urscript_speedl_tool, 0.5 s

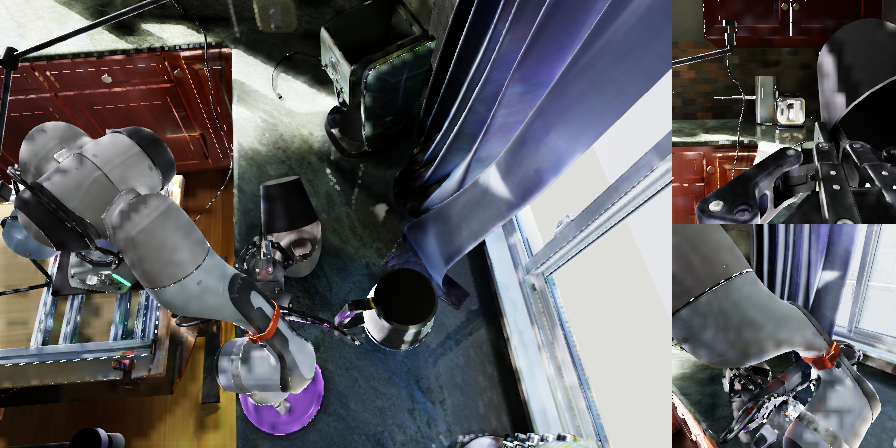R -154 836 403, -7 -25 97, 100 2 8, 6. Camera 1023, 0 89 45, 100 0 0

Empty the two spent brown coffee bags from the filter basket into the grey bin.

speedl(in_tool([0.059, 0.013, 0.036, 0.10, -0.24, -0.16]), a=5)
rq_move(255)
